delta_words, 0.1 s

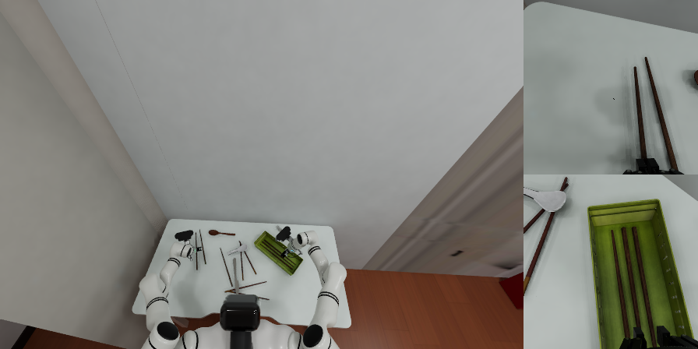R 128 1230 543, -23 96 18, 70 3 71, 19. L -414 1276 584, -9 91 41, 97 -2 24, 5. Camera 1306, 0 72 70, 100 0 0

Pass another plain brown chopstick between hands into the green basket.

R left 32 up 31 near 6 cw 5 tipleft 4 open 8 L right 14 up 35 near 2 tipaway 1 cw 1 tipright 2 close 5
